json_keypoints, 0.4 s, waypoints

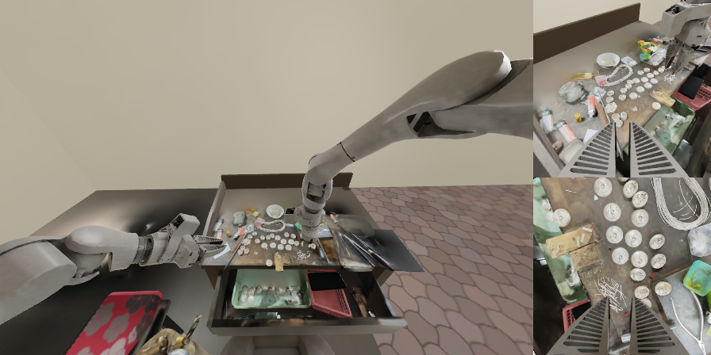R 440 -130 40, 1 -3 -100, 94 -35 2, 32. L 383 203 155, 49 -51 -71, -73 -69 0, 19. Base. Camera 49 31 662, 84 0 -55, -1 -100 -2
{"right": {"points": [438.3, -126.9, 159.6, 415.8, -120.9, 39.1, 464.0, -139.2, 40.2]}, "left": {"points": [324.4, 264.9, 239.4, 368.9, 190.1, 154.5, 397.2, 216.9, 154.6]}, "base": [0.0, 0.0, 0.000]}

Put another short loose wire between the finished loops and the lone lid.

{"right": {"points": [431.7, -143.5, 163.8, 407.4, -134.1, 43.7, 456.6, -152.9, 43.9]}, "left": {"points": [324.4, 265.0, 239.4, 368.4, 189.6, 154.6, 397.7, 217.4, 154.7]}, "base": [0.0, 0.0, -0.001]}
